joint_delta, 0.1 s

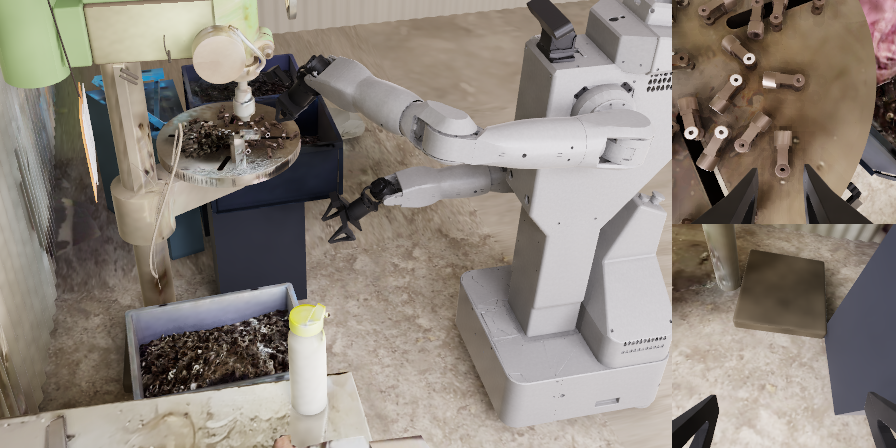R joints 5 -8 1 96 0 -38 -1, 600 -279 -391, 79 -7 -61, 2 -99 14, 90. L joints 98 5 -94 -65 121 50 -27, 733 -247 39, 44 -40 -80, -67 -74 1, 28. Torso joints -578. Base. Camera 1006 1764 1239, -16 -77 -61, -98 21 0

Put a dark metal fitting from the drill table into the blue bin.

R500500500500500500500499 L496485492523468502540501 B500500500
